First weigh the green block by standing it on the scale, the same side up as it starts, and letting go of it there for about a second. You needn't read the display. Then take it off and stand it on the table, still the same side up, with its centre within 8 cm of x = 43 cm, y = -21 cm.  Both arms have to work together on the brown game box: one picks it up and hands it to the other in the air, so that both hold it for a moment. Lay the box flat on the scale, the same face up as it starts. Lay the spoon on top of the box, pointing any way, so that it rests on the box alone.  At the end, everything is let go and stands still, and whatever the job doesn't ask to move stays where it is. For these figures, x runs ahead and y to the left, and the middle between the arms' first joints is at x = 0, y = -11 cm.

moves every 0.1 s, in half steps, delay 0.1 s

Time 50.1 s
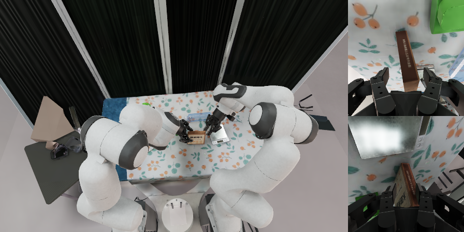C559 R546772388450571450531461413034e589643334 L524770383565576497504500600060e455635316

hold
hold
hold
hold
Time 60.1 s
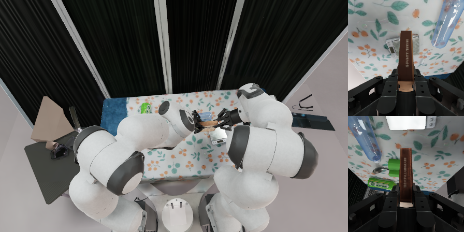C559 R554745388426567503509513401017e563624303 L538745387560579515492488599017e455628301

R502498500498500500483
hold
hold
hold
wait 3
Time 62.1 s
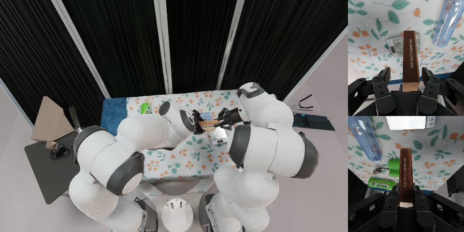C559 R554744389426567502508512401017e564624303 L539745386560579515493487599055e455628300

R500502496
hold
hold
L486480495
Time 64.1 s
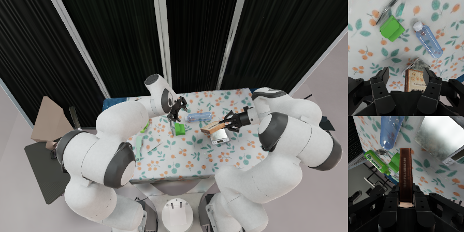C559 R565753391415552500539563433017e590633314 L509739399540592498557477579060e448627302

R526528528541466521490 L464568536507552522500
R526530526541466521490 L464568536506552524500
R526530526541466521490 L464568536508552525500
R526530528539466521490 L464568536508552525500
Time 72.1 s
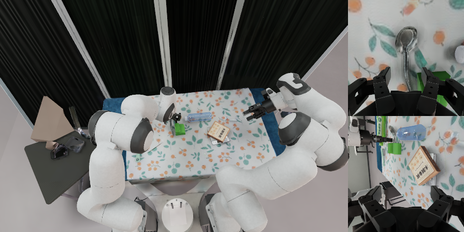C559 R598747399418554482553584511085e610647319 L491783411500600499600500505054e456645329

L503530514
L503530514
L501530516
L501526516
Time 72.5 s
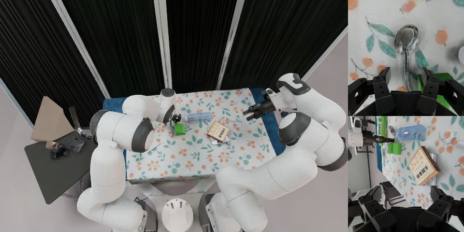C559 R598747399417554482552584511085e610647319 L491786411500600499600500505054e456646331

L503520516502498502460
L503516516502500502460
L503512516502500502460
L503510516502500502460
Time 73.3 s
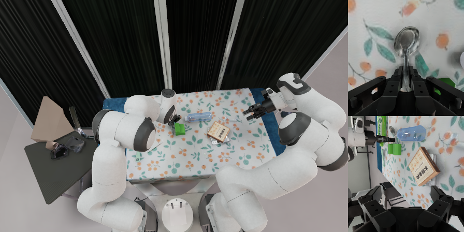C559 R598747399417553482552584511085e611648320 L492788413500600500600500505010e457648332

L500510500498500502490
L498508498498500502490
L498508496
L496508496
L496508496
L496508496
L496508496
L496508496
L496508496
L496508496
L496508496
L496508496
L496508496
L496508496
L496508496
L496508496
L496508496
L496508496
L496508496
L496482496
L496458496
L498414496
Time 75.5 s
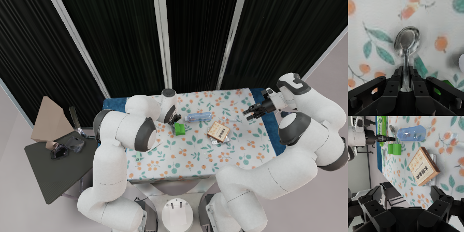C559 R598747399417553482552584511085e611648320 L492788414500600501600500506010e458648332

L498370494
L525368486
L550382473
L565412464
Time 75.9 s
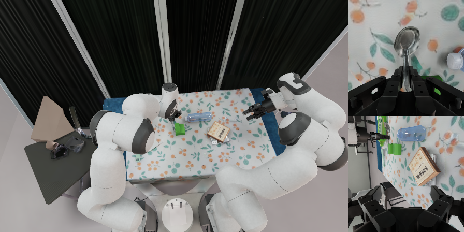C559 R598747399417553482552585511085e611648320 L494776415499600501600501506010e457644328

L579446459
L585468462498498498490
L587478464
L588480468
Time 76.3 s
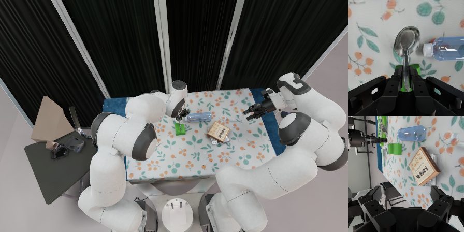C559 R598746399417553482552585511085e611648320 L506770411499600501600501506010e460642324

L590482472
L592484474496498500490
L594484476
L594486476
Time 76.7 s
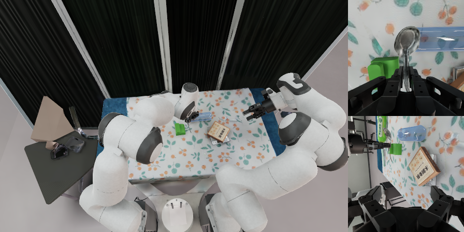C559 R598746399417553482552585511085e611648320 L520769407499600501600500507010e465643323

L594486478498498500490
L594486480
L594484480
L594484480498498500490
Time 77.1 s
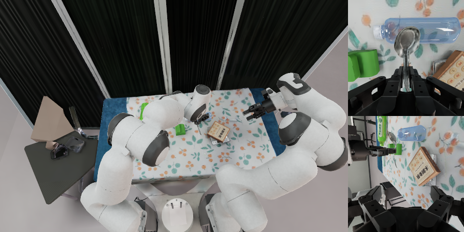C559 R598746399417553482552585511085e611648320 L535770404500600501600500507010e471647323

L594484480
L593484482
L593484482498498502490
L591492484
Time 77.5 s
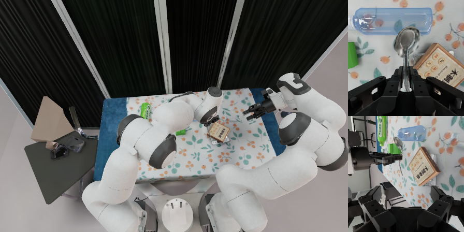C559 R598746399417553482552585511085e611648320 L549770400500600501600500508010e477651323

L583498485
L573502489
L557500494498498500490
L536504498
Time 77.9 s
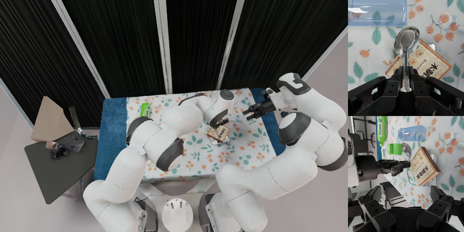C559 R598746399417553482552585511085e611648320 L562772397499600501600501509010e483656324

L522504501
L510504503
L506502502
L506500502
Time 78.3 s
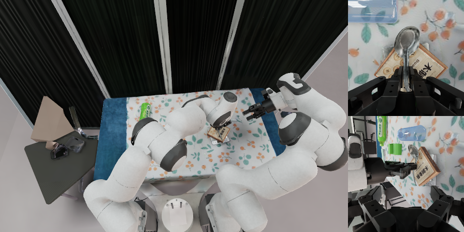C559 R598746399417553482552585511085e611648320 L565776397499600501600501510010e486660325

L506494502
L506494502
L506496502
L506496502
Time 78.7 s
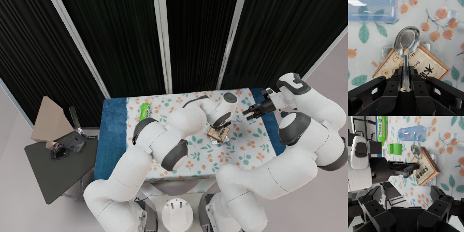C559 R598746399417553482552585511085e611648320 L565778397498600500599502510010e487662325

L506494502
L506494502
L506494502
L506494502
L506494502
L506494502
L504496500
L504496500
L502496498
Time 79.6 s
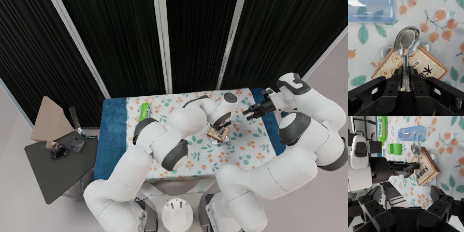C559 R598746399417553482552585511085e611648320 L566778397499600500599501510010e487662325

L502496498
L500496498
L500496498
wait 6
L498498500498500500530
L498498500498500500530
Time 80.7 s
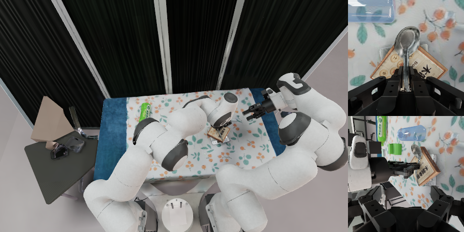C559 R598746399417553482552585511085e611648320 L566778397499600500600501510011e487662326

L498498500498500500529
L498498500500500500519
L498498500500500500510
hold
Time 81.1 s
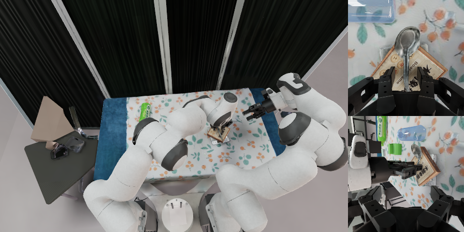C559 R598746399417553482552585511085e611648320 L566778397499600500599501510039e487662326

hold
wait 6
L498484498
L498470498
L498444498
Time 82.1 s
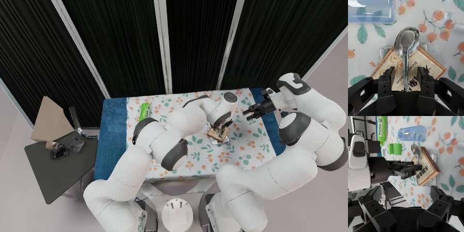C559 R598746399417553482552585511085e611648320 L567777397500600500599500510040e487661325

L494424496
L492404493
L493392491
L493408489
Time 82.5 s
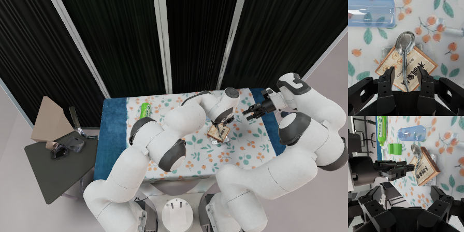C559 R598746399417553482552585511085e611648320 L567766398500600502599500510040e485657323

L495428490
L495462490
L497488490
L499502490494500502500
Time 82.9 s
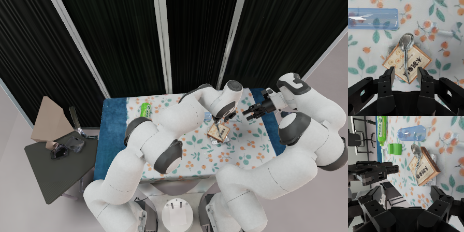C559 R598746399417553482552585511085e611648320 L566755398500600502599500510040e482652321

L499508490494500502500
L499508492
L500506494
L502504498
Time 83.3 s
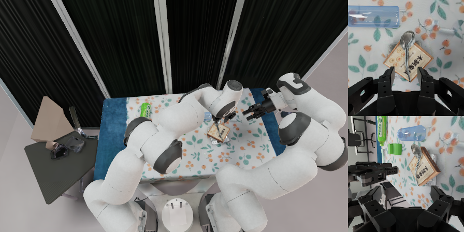C559 R598746399417553482552585511085e611648320 L566755397499600500600501510040e482652321

L502504502
L502504502
L504502504
L504500504
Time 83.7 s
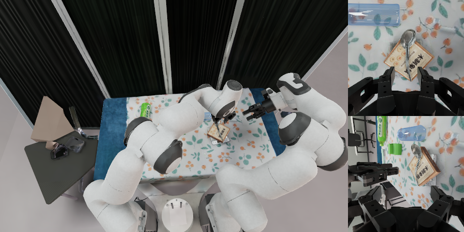C559 R598746399417553482552585511085e611648320 L566755397499600499599501510040e482652321

L506498502
L504498502
hold
hold
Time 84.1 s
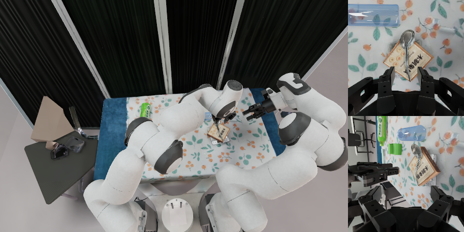C559 R598746399417553482552585511085e610648320 L566755397499600500600501510040e482653321

hold
hold
hold
hold
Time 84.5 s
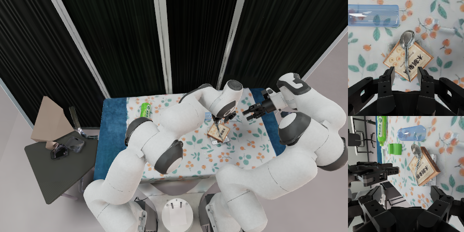C559 R598746399417553482552585511085e610648320 L566755397499600500600501510040e482653321

hold
hold
hold
hold
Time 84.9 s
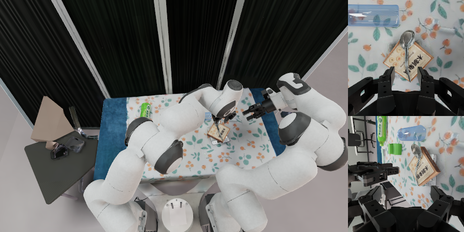C559 R598746399417553482552585511085e610648320 L566755397499600500600501510040e482653321

hold
hold
hold
hold
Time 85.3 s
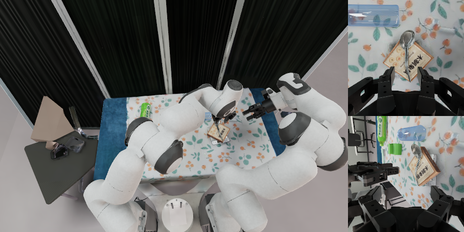C559 R598746399417553482552585511085e610648320 L566755397499600500600501510040e482653321

done
